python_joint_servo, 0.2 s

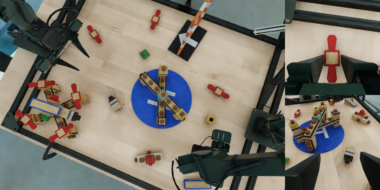R joints -11 25 24 -27 0 0, 54 -230 200, 20 86 -47, 97 -22 0, 49. L joints 42 107 56 -64 -16 30, 165 345 32, -7 49 -87, 99 14 0, 34. Camera 158 31 766, -14 -7 -99, -38 93 -1
right.servo_j([-0.200, 0.442, 0.424, -0.473, -0.007, -0.003])
right.gripper.move(0.049)
left.servo_j([0.737, 1.872, 0.975, -1.115, -0.275, 0.515])
left.gripper.move(0.034)

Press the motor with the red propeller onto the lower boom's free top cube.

right.gripper.move(0.050)
left.servo_j([0.737, 1.872, 0.975, -1.116, -0.275, 0.515])
left.gripper.move(0.021)
